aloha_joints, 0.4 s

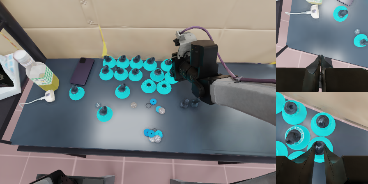R joints 13 101 49 19 -6 -4, 435 -110 69, 78 29 -55, 35 -94 0, 16. L joints 27 77 86 -71 5 10, 251 346 257, 46 13 -88, 27 -96 0, 0. Camera 71 8 578, 45 4 -89, 4 -100 -2
[0.466, 1.336, 1.495, -1.235, 0.089, 0.172, 0.00, 0.235, 1.768, 0.847, 0.335, -0.099, -0.064, 0.18]

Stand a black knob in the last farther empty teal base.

[0.466, 1.336, 1.495, -1.235, 0.089, 0.172, 0.00, 0.235, 1.773, 0.847, 0.335, -0.099, -0.058, 0.11]
